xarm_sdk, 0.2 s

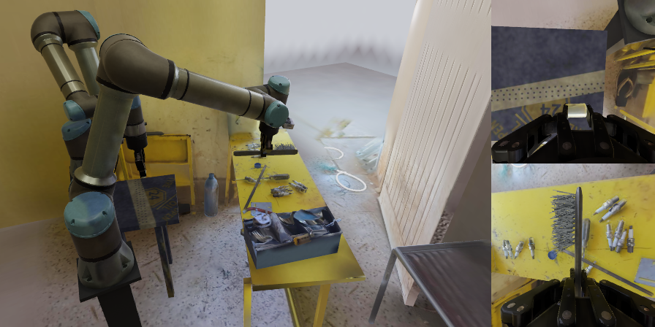R 635 -125 133, -1 25 -97, -36 -90 -23, 13. L 193 68 69, 0 0 -100, 22 98 0, 34. Camera 66 -1050 728, 40 76 -51, 88 -47 0
right.set_servo_cartesian([634.8, -125.4, 132.8, -166.6, 5.8, -20.5])
right.set_gripper_position(126)
left.set_servo_cartesian([193.4, 67.9, 68.6, 179.8, -0.1, 167.3])
left.set_gripper_position(333)

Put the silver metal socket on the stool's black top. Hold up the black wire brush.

right.set_servo_cartesian([599.6, -146.7, 136.5, -165.6, 4.1, -6.3])
right.set_gripper_position(0)
left.set_servo_cartesian([152.5, 56.4, 39.9, 179.7, -0.1, 167.0])
left.set_gripper_position(5)
